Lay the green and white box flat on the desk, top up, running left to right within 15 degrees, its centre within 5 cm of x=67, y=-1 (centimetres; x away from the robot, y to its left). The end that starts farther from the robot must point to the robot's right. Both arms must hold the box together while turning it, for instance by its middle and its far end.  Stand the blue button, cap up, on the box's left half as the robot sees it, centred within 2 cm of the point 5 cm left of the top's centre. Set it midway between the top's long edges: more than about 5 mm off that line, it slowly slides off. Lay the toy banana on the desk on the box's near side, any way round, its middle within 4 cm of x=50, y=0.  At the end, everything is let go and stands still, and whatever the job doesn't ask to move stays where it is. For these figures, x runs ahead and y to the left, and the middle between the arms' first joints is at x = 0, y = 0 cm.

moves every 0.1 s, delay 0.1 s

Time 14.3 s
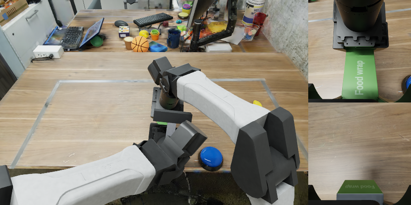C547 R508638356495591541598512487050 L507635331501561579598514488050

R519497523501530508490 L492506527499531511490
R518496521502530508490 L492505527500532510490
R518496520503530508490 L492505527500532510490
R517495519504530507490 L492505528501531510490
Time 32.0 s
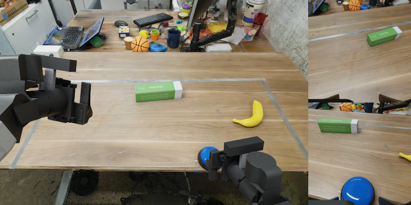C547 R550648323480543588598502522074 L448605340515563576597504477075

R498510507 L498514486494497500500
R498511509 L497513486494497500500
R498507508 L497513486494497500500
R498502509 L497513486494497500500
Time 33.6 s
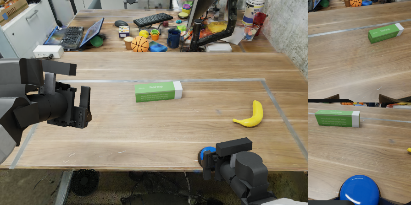C547 R548657327479545586597502523074 L447608337513566574598504480075

R500494506 L500503497
R500494505 L500502499
R500494506
R500494505
R500494506
R500494505
R500494505
R500494506
R500494506
R500494505
R500494506
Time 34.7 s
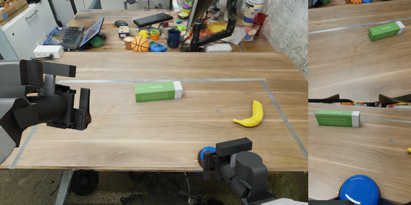C547 R548657327479545586597502523074 L447608336513567573598503480075

R500494505
R500494505
R500494506
R500494506
R500494505
R500494505
R500494505
R500494505
R500493507
R500493507
R500493507
R500495505
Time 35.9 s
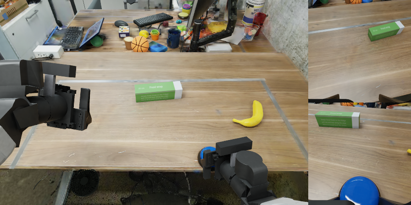C547 R548656328479545587597502523074 L447609336513567573598502480075

R500497504
R501497504
R501497504
R500497503
R501497504
R501497504
R501497504
R501497503
R501497504
R501498503
R501499502
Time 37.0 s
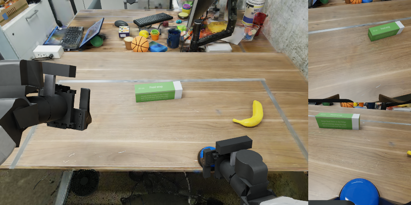C547 R548655328479544587597502523074 L447609336513567573598502480075

R501499502
R501499502
R501499502
R501499502
R501499502
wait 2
R501502499
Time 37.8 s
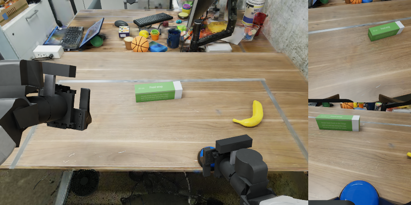C547 R548654329478543588597502523074 L447609336513567573598502480075

R500502498
R500502498
R500502499
R501502499
R502502497
R502502495
R501502495
R501502495
R501502495
R501502495
R501502495
R501502495
R501502495
R501502495
R501502495
R501502495
R501502495
R501502495
R501503495
R501504496
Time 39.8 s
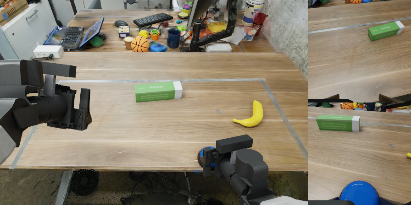C547 R548654329478543588597502523074 L447609336513567573598502480075

R501504496
R501504496
R501504496
R501504496
R501504496
R501504496
R501503496
R501502497
hold
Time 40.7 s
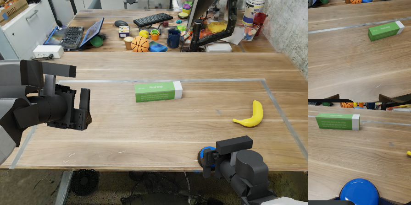C547 R548655328479544587597502523074 L447609336513567573598502480075

hold
hold
R500500500501500500495
R500500500501500500495
R500499501501500500490
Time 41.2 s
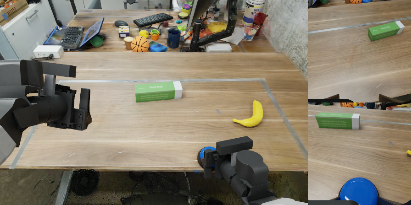C547 R548655327479544587597502523071 L447609336513567573598502480075

R500499501501500500495
R500499501501500500490
R500499501501500500495
R500499501501500500495
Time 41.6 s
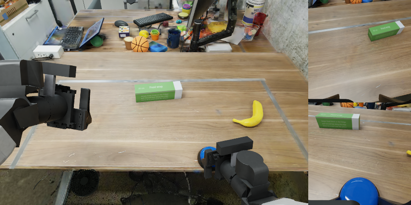C547 R548655327479544587597502523069 L447609336513567573598502480075

R500499501501500500495
R500499501501500500505
hold
hold
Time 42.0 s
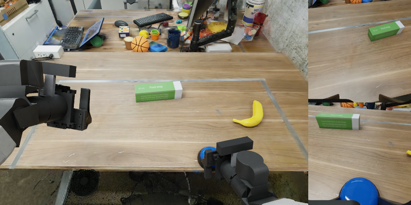C547 R548655327479544587597502523069 L447609336513567573598502480075

R499489504504500501500
R499479506507500501500
R496472509507500501500
R494469511505500501500
R489464516501499500500
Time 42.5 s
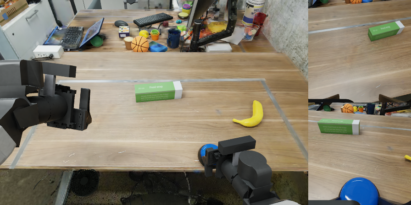C547 R548650328478539589597501523069 L447609336513567573598502480075

R486457522498500499500
R480448527497500499500
R479446528495500499500
R478463527493500499500
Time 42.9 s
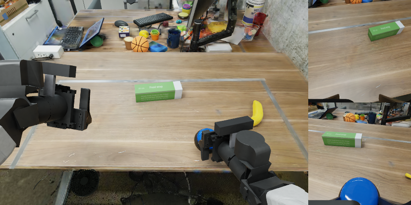C547 R542633338477537590597501525069 L447609336513567573598502480075

R479480526492500499500
R483500519491500498500
R482509520491499498500
R479505526495498499500
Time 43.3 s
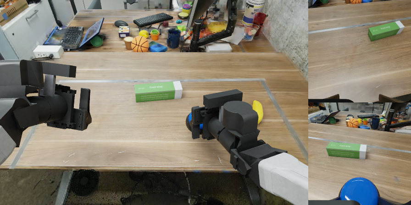C547 R536628346476542587596501526069 L447609336513567573598502480075

R481497525
R478492529501498501500
R475490532502497501500
R477489530502498501500
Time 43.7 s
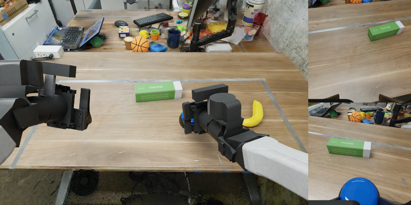C547 R530630354474545585596501529069 L447609336513567573598502480075

R476491531501497501500
R475492532501497501500
R477493530501497501500
R475495530501496501500
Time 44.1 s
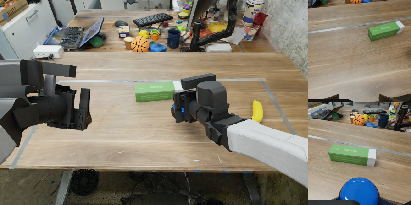C547 R523629364472544585595501530069 L447609336513567573598502480075

R473496530500496501500
R475496528500496500500
R473496529500495500500
R471497530500495500500
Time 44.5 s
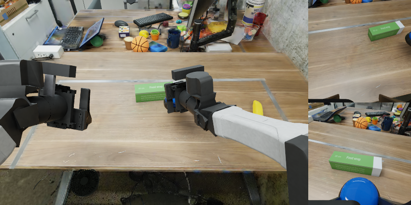C547 R517629373471544585595501532069 L447609336513567573598502480075

R475497527500495500500
R473499527500495500500
R473500528499494500500
R476499524499495500500
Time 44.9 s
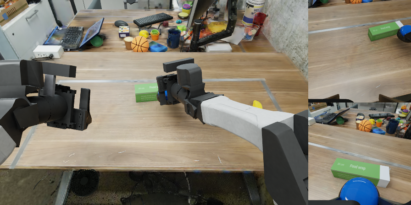C547 R511629383468543584594502535069 L447609336513567573598502480075

R474500525499494499500
R473501526499494499500
R476500521499495499500
R476504520499495499500
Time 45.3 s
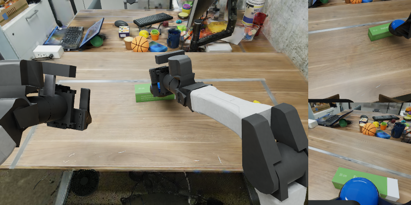C547 R504628393465542584592502538069 L447609336513567573598502480075

R477508518498495498500
R480506518498496499500
R482511514498496499500
R485514510498497499500
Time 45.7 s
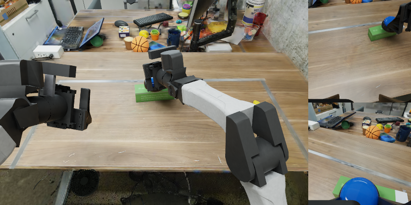C547 R499630399463543583592502540069 L447609336513567573598502480075

R485513510499497499500
R485512509499497499500
R487509506499497499500
R488506505499497499500
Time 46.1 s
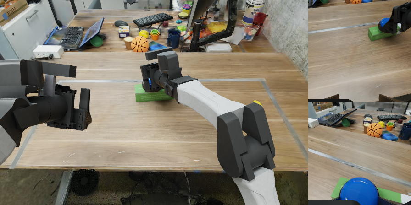C547 R497634402463544582591502540069 L447609336513567573598502480075

R489505504
R489505505
R489507504
R489509504
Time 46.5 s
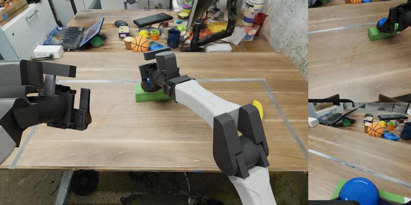C547 R496635404463544582591502541069 L447609336513567573598502480075

R490508502
R492505501
R493502500
R493499500
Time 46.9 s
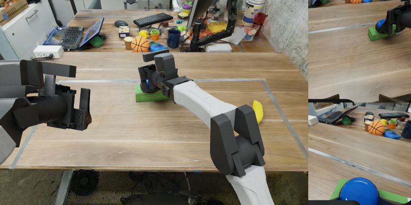C547 R495637404463545581591502541069 L447609336513567573598502480075

R493499501
R493500500
R494501500
R495503499
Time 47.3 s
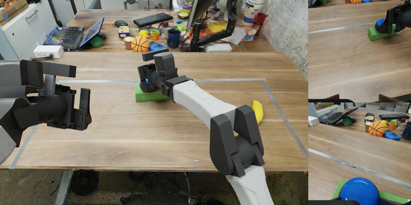C547 R494637405462544581591502541069 L447609336513567573598502480075

R495502500
R495502500
R495502499
R495502499
R495502499
R495502499
R496502499
R496502499
R496502500
R496502500
R497502500
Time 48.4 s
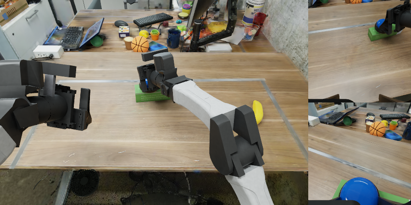C547 R494637405462544581591502542069 L447609336513567573598502480075

R497502500
R497502500
R497502500
R497502500
R497502500
R497502500
R497501500
R498500499
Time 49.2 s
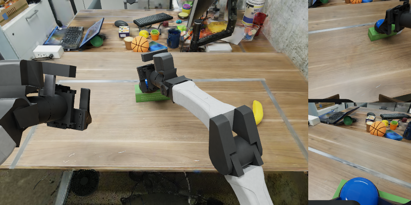C547 R494637405461545581591502542069 L447609336513567573598502480075

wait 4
R500500501
R499502502
R498504504
R496507505
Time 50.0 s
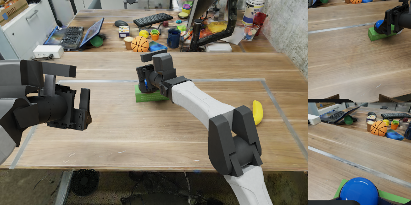C547 R493638405461544581590502543069 L447609336513567573598502480075

R496509505
R496510504
R497509503
R498505502
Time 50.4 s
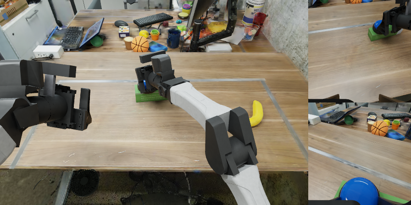C547 R492640406461544581590502543069 L447609336513567573598502480075

R499502501
hold
hold
hold
hold
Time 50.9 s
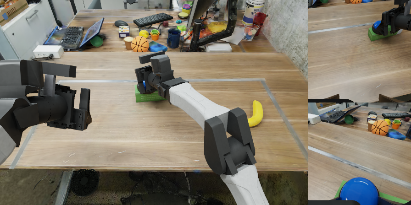C547 R491640407461544581590502543069 L447609336513567573598502480075

hold
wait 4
R501500500500500500514
R500500500500500500505
hold
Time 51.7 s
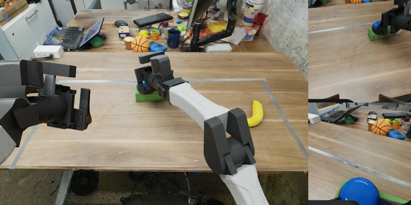C547 R491641407461544580590502543073 L447609336513567573598502480075

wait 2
R501503499
R501497500501500500500
R501490500502500501500
R502479496503500502500
R504468492505500502500
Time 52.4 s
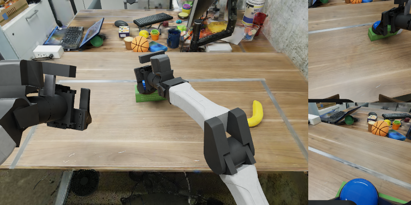C547 R491640407461544581590502543073 L447609336513567573598502480075

R509454483507500503500
R511435477511500505500
R512430475512500506500
R511433477513500506500
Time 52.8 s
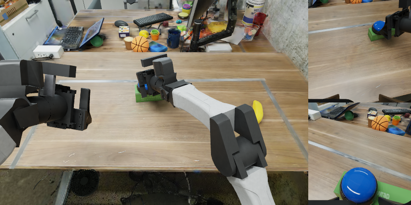C547 R495637399461545580590502543073 L447609336513567573598502480075

R512447475511500505500
R514464471507500503500
R515475468504500502500
R516476467504500502500
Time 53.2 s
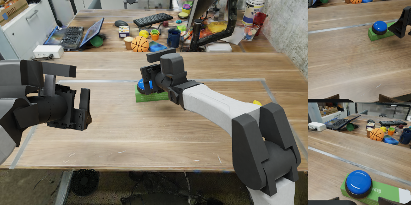C547 R499627390460540582590502543073 L447609336513567573598502480075

R520476476503503502500
R524476486503505503500
R533479493501510503500
R543487493498513502500
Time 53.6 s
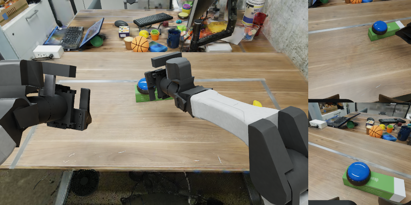C547 R503625384461540583591502542073 L447609336513567573598502480075

R544491494497513502500
R549494493495515501500
R550496490493516501500
R550498487492516501500
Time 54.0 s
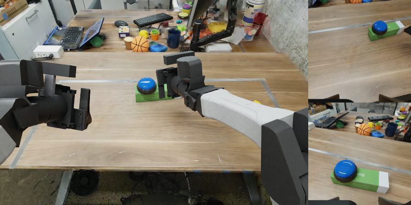C547 R515625384471544585595504530073 L447609336513567573598502480075

R553499486491517501500
R555500485491518501500
R553501485491517501500
R553502484491517501500
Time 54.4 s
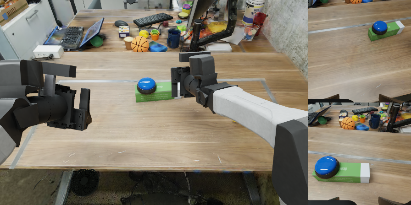C547 R529626383485550585599506514073 L447609336513567573598502480075

R553503483490517501500
R551502483491517500500
R552501482491517500500
R552498483491517500500
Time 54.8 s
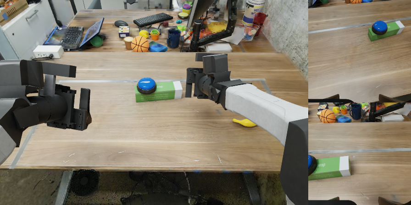C547 R543630381498558581600505498073 L447609336513567573598502480075

R550495484492517501500
R550492486493517501500
R550491487494518501500
R548493487494517501500
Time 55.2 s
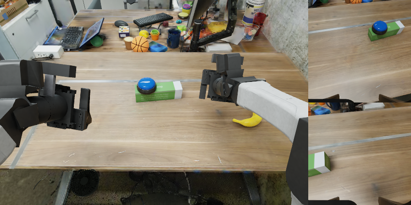C547 R557631378511565575598504482073 L447609336513567573598502480075

R549497487493516500500
R549501486493515500500
R550506486492515500500
R549513486492512501500
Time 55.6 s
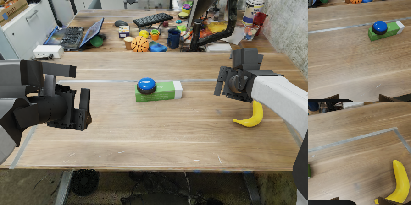C547 R571629377521569570595503468073 L447609336513567573598502480075

R548518486493509501500
R547520486494507501500
R531515489496503501500
R528517490496500500500
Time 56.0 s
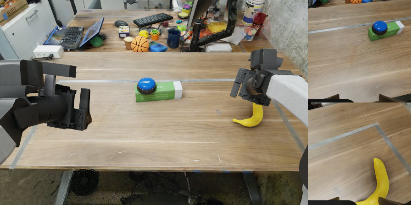C547 R587632375528571564590502457073 L447609336513567573598502480075

R525520490497499500500
R525522491498498501500
R525520492
R524516494
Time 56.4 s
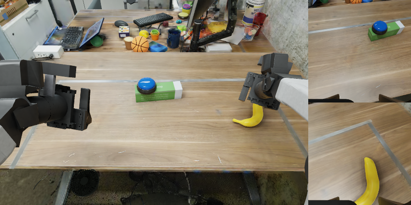C547 R594636373528573563591502458073 L447609336513567573598502480075

R518512496
R513511497
R510511497
R510512496
